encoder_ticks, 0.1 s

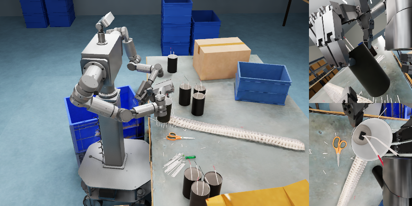R joints 146 -105 45 34 -78 54 -105, 387 -10 227, 25 -15 -96, -64 -76 -5, 64, tips -104 -33 154, -146 -113 144, -124 -134 147, -52 -80 41, -34 -101 42. L joints -102 -85 -76 79 -64 -100 19, 342 60 172, 84 -53 4, -54 -84 11, 136, tips -106 20 158, -182 166 133, -158 187 135, -47 83 40, -29 104 40. Camera 503 -1621 1325, -9 82 -56, 99 11 0
3713,852,2563,2434,1163,2657,855,64,-104,-33,154,-146,-113,144,-124,-134,147,-52,-80,41,-34,-101,42,882,1081,1184,2947,1315,908,2263,136,-106,20,158,-182,166,133,-158,187,135,-47,83,40,-29,104,40

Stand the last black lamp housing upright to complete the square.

3711,852,2565,2432,1165,2659,847,55,-104,-32,154,-146,-113,144,-124,-134,147,-52,-80,42,-35,-101,42,882,1081,1184,2947,1315,908,2263,135,-105,19,158,-181,165,133,-157,187,135,-47,83,40,-29,104,39
